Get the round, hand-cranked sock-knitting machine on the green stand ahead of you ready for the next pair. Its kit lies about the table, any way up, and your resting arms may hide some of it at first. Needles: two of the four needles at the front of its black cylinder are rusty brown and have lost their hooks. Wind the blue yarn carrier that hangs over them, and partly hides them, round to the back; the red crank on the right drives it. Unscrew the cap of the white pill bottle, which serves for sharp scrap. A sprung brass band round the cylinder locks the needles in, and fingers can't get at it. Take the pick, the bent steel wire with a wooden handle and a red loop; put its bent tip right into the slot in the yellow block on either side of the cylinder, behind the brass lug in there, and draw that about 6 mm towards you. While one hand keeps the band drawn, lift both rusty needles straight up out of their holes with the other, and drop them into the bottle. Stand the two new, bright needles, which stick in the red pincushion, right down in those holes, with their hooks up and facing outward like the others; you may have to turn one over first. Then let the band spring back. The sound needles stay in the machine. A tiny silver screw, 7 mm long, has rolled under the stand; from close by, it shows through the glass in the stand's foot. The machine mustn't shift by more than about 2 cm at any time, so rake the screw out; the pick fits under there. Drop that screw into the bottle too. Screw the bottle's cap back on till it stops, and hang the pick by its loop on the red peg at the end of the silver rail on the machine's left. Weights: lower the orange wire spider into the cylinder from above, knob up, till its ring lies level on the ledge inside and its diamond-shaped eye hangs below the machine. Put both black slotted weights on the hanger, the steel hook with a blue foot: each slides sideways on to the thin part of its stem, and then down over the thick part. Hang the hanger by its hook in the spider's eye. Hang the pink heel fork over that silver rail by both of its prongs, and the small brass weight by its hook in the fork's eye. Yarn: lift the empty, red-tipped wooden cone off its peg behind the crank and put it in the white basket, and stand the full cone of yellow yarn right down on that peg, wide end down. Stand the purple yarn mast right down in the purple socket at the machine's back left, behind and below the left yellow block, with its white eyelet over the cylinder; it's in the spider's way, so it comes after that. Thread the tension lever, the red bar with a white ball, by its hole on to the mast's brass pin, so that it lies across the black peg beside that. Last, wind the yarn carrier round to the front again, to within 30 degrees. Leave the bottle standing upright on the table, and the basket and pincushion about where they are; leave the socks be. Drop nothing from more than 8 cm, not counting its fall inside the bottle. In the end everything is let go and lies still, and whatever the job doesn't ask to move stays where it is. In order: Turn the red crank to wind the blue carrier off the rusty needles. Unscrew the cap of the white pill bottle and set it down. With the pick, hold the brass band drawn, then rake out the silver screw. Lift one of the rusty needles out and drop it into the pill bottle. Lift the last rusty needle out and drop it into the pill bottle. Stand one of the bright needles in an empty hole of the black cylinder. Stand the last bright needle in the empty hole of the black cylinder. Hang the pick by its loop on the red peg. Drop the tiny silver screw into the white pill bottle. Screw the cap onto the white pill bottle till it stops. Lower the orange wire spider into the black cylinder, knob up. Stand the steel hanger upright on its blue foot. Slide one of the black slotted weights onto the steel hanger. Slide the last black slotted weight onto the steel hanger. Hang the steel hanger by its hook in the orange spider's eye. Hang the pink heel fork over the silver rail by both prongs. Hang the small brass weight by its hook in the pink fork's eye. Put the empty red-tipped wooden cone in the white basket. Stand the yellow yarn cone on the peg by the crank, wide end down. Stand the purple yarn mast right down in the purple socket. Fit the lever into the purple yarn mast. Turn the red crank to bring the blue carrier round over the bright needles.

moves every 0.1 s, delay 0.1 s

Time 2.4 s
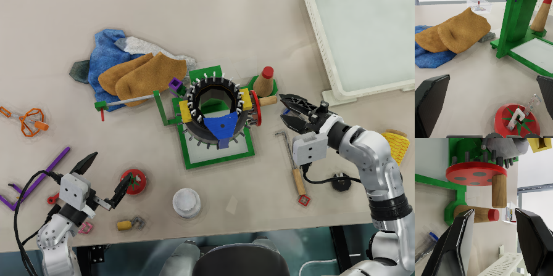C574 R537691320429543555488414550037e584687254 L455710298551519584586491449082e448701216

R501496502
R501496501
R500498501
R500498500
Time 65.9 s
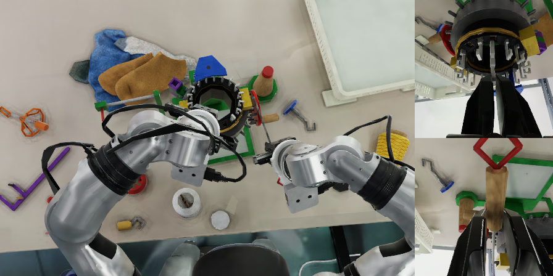C574 R533688297489594532406501466014e576640262 L504669308516587547405500532003e461637266

hold
hold
hold
L499503501
L499505501
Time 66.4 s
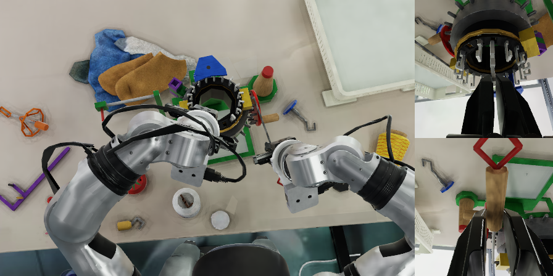C574 R533688297489594532406501466014e576640262 L504669308516587547405500532003e460638265

L498507500
L499510500
L499510501
L499512501
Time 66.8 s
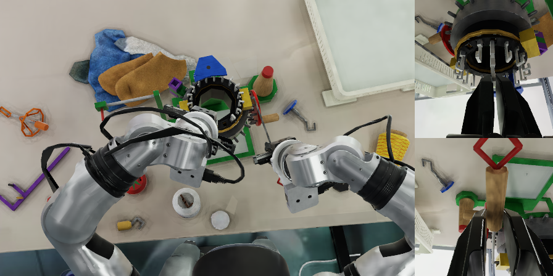C574 R533688297489594532406501466014e576640262 L504669308517585549405500532003e459638265

L500500500500500500497
L500500500
hold
hold
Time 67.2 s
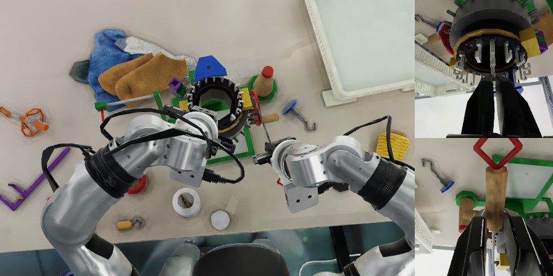C574 R533688297489594532406501466014e576640262 L504669308517585549405500532003e459638265

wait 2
L499503500
L498504500
L498507499
L499508499
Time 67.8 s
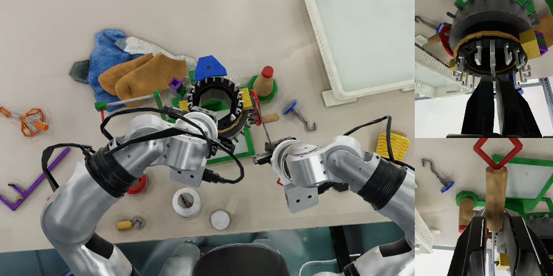C574 R533688297489594532406501466014e576640262 L503670308517586549405501532003e459639265

L500508500
L500509500
L500506500
L500506500
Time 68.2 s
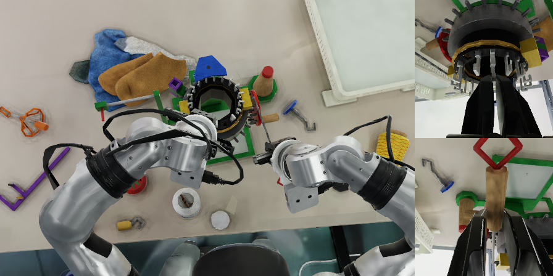C574 R533688297489594532406501466014e576640262 L503673308517586549405500532003e458640266

L500506499
L500505499
L500505499
L500506500
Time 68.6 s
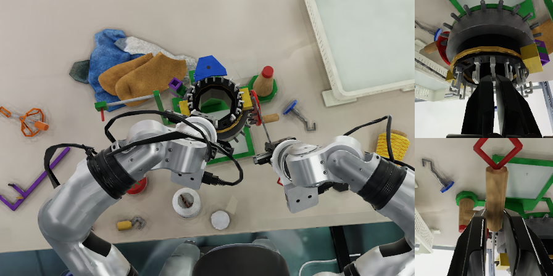C574 R533688297489594532406501466014e576640262 L503675308517586549405500531003e457641266

L500505500
L500503499
L500503499
L500503499
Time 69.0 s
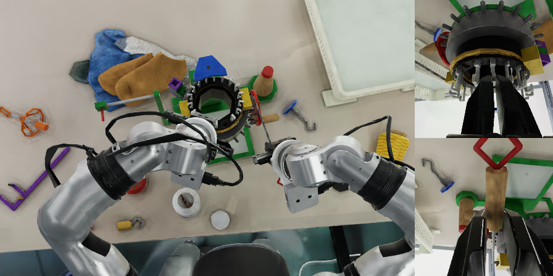C574 R533688297489594532406501466014e576640262 L503676308517585550405501531003e457641266

L500503499
L500503499
L500503499
L500503499
L500503499
L500503499500500500514
L500503499500500500507
hold
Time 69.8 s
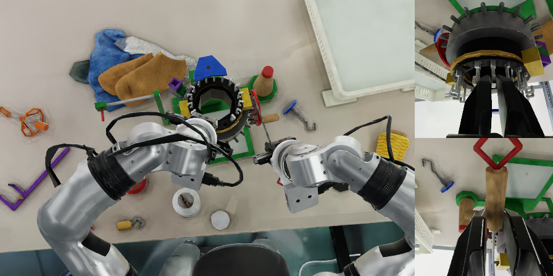C574 R533688297489594532406501466014e576640262 L503677308517586549405500532012e457641266

hold
L496489497499497499500
L492479492497493498500
L488486488493488495500
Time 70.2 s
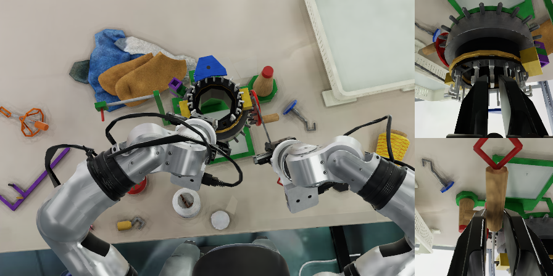C574 R533688297489594532406501466014e576640262 L502673307516585550404501528010e456641265

L486501487489484493500
L485510487488482493500
L486512487488482493500
L486513488489481493500
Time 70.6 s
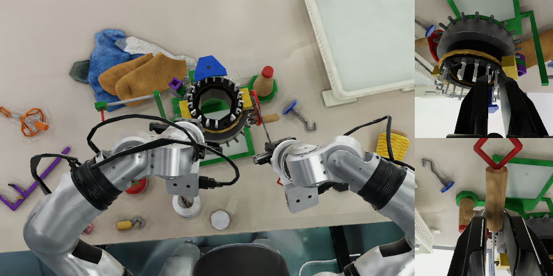C574 R533688297489594532406501466014e576640262 L496674303513589544401511507010e452640261

L486514489489481493500
L486514490489481493500
L486514490489481493500
L486515491489481493500
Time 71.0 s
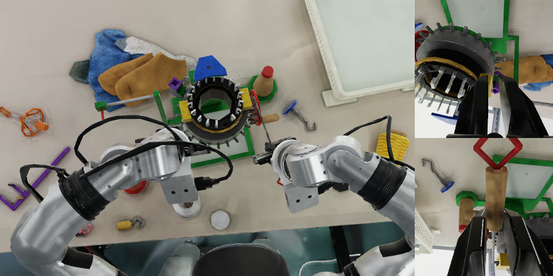C574 R533688297489594532406501466014e576640262 L491678300512592537404520482010e448642258

L487515491489481493500
L487515492489481493500
L487515493489481494500
L487516494489481494500
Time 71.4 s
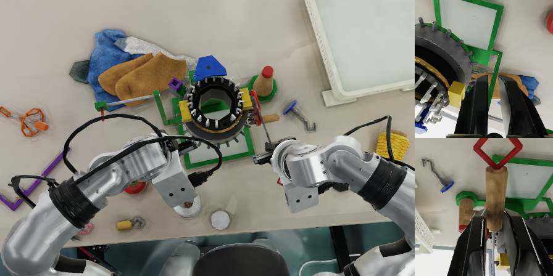C574 R533688297489594532406501466014e576640262 L486682298513595529413525458010e444644255

L488516494489481493500
L487516494490480493500
L488515494490480493500
L488516494490481493500
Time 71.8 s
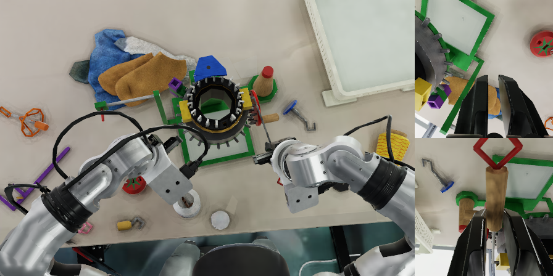C574 R533688297489594532406501466014e576640262 L481688296515596522428526435010e442646252

L487517495490481492500
L487517495490481493500
L487517495490481493500
L486518494490481493500
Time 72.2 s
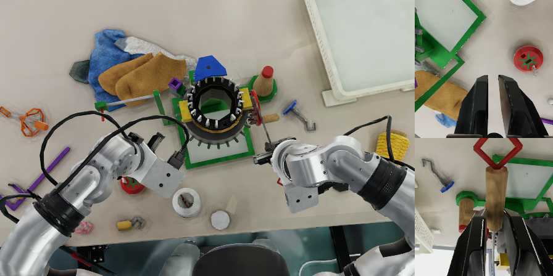C574 R533688297489594532406501466014e576640262 L476693295519597516448523418010e440648250

L485519494490481493500
L485519495490481493500
L484519495491481493500
L483519495491480493500
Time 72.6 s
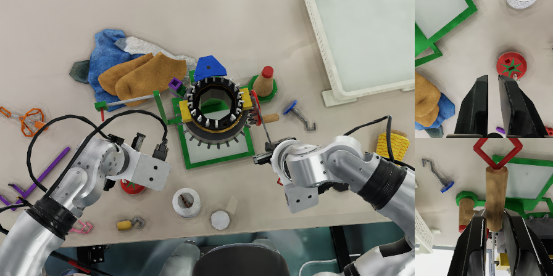C574 R533688297489594532406501466013e576640262 L469700293524597510472517406010e438650247

L483520494491480493500
L484520495491482493500
L486518495492484494500
L489514497494487495500
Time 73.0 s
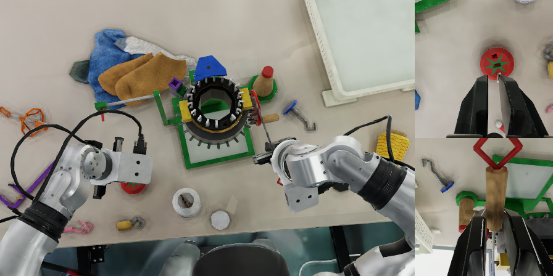C574 R533688297489594532406501466014e576640262 L463707291529595507495509401010e436652245

L494508498496493496500
L495507498497494497500
L496507498497495497500
L496508497497494497500
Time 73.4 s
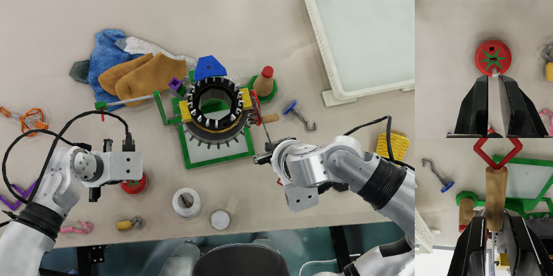C574 R533688297489594532406501466013e576640262 L460710290531595506505505400010e436653244

L496507497497495497500
L497506497497495497500
L496506498497495497500
L496506498497495497500
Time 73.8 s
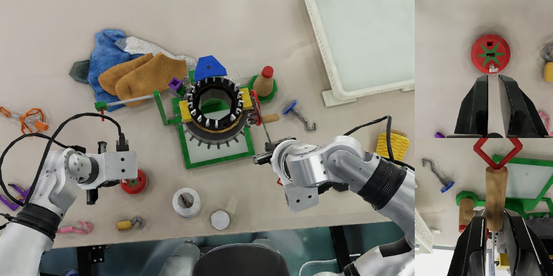C574 R533688297489594532406501466014e576640262 L458712290533594506511502401010e436654244

L498504498498497498500
L501502499
L502501499
L502500499
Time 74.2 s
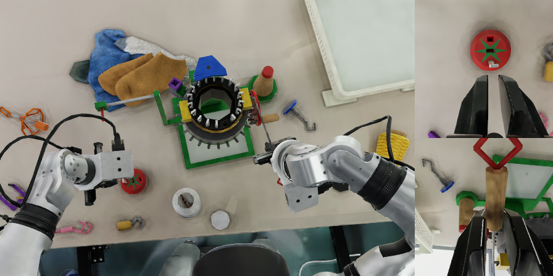C574 R533688297489594532406501466014e576640262 L457713290534594506514501401010e436654244

L503500498
L503501498
L502501498
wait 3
L503504501500498500518
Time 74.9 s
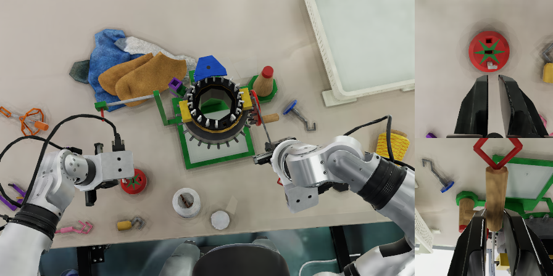C574 R533688297489594532406501466014e576640262 L457713289535594505514500401010e436654244

L504507501500496500518
L504508501500495500510
L503507501500496500500
L503507501
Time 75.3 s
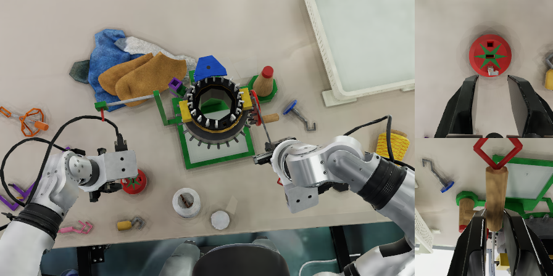C574 R533688297489594532406501466013e576640262 L459716290535594507518501402027e436654245

L503508500
L502508500
L501505500
L500502500
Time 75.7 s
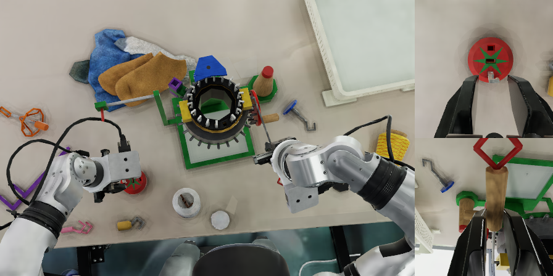C574 R533688297489594532406501466014e576640262 L460718290535594507519500402027e436655246

hold
hold
L500500500500500500472
L500500500500500500472
